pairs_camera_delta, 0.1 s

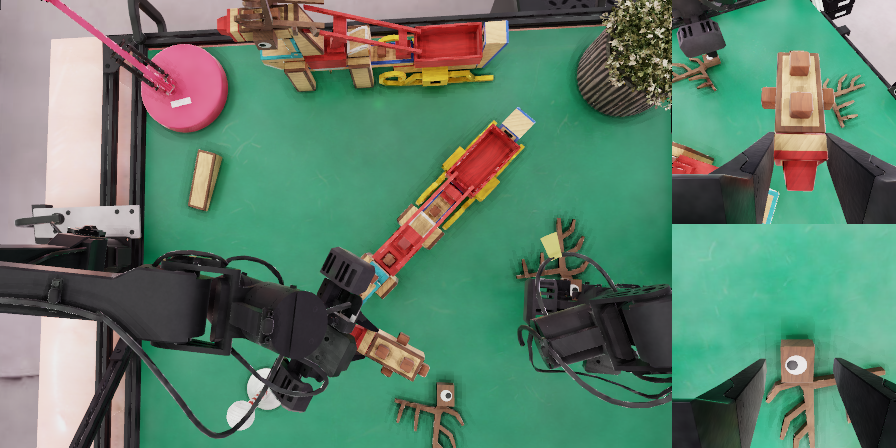R 348 107 728, 14 5 99, -99 -5 14, 43. L 32 138 608, 73 34 60, -45 89 3, 31. Camera 822, -13 -5 -99

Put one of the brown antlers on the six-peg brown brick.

R: position x=+3 y=+1 z=+19 rotation rx=-0.1 ry=+0.4 rz=-0.1 grip=+1 | L: position x=+0 y=+0 z=+0 rotation rx=+0.0 ry=-0.1 rz=+0.0 grip=-14
